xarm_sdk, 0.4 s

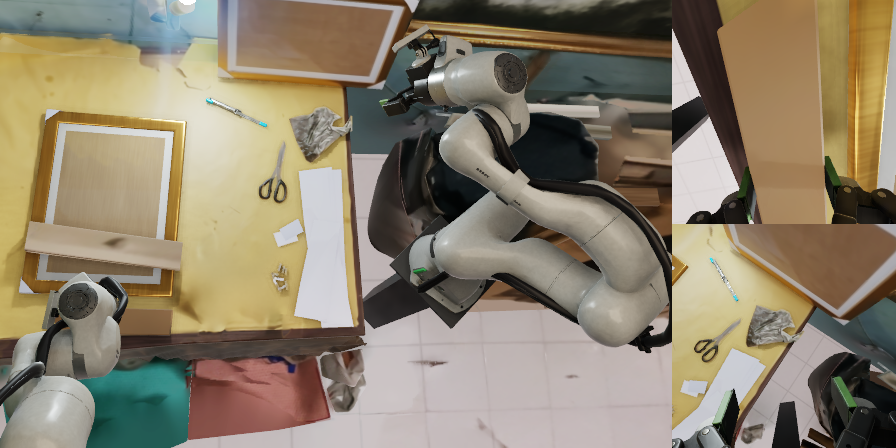R 347 -532 380, 46 0 -89, -1 -100 -1, 88. L 439 228 33, -1 0 -100, 71 -71 0, 62. Camera 140 137 1513, 7 -30 -95, -69 -70 17
right.set_servo_cartesian([347.4, -532.1, 379.8, -179.3, -27.3, -1.0])
right.set_gripper_position(850)
left.set_servo_cartesian([439.1, 228.3, 33.0, -179.9, 0.5, 44.9])
left.set_gripper_position(604)

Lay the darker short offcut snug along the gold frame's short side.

left.set_servo_cartesian([440.8, 227.7, 17.9, -180.1, 0.1, 45.0])
left.set_gripper_position(282)
